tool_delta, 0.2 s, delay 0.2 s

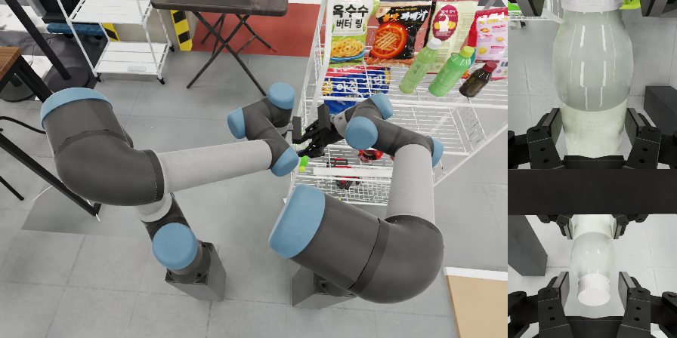R 166 779 544, -66 75 5, 7 0 100, 46. L 68 828 550, -4 100 1, -7 0 -100, 57. Camera 701, 0 86 51, 100 0 0

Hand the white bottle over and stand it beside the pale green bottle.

R498500489500500500501 L500500501500500500460
